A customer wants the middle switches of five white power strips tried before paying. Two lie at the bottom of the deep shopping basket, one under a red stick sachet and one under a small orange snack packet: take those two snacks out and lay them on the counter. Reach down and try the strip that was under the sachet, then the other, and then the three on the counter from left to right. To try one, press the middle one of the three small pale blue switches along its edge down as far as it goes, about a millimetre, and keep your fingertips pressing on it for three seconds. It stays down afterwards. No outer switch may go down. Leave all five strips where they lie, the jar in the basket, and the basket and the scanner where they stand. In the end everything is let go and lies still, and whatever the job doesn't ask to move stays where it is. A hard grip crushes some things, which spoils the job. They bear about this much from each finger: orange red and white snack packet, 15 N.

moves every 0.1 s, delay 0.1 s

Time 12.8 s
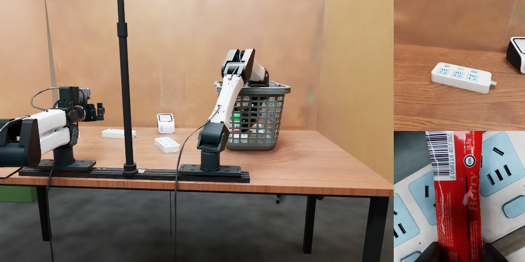C513 R560580592475595519553497585028 L397554559506511599599491495098

R500500500500500500507
hold
hold
hold
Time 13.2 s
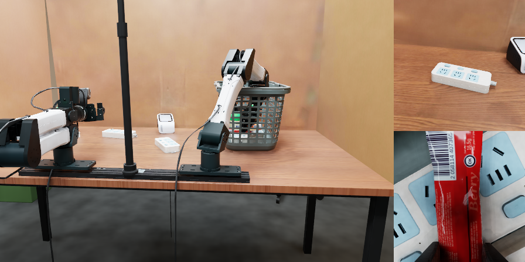C513 R560579592475595519553497585028 L397554559506511599599491495098

hold
R501490502502500498500
R502480503505500497500
R502468504508500495500
R502456504510500494500
R503438504510501495500
R504426504510502496500
R508416507513504496500
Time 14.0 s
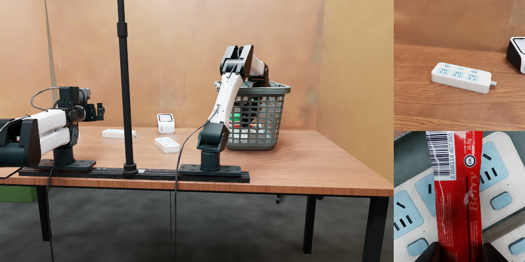C513 R561571592477595523553492584028 L397554559506511599599491495098

R511408509517507496500
R508427506514506497500
R506425504516507498500
R504422501516509499500
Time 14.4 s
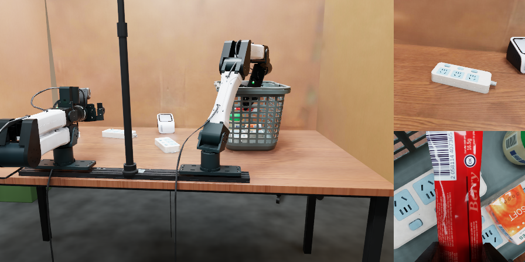C513 R562551594482593532555483581028 L397554559506511599599491495098

R494412502519510499500
R493429501517508499500
R484428499516507499500
R467434501514505500500
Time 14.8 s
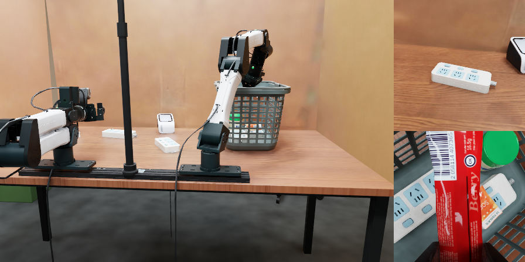C513 R563534594486589545561472574028 L397554559506511599599491495098

R450433505514504499500
R444442503511502499500
R450451501509502498500
R459462498507503498500
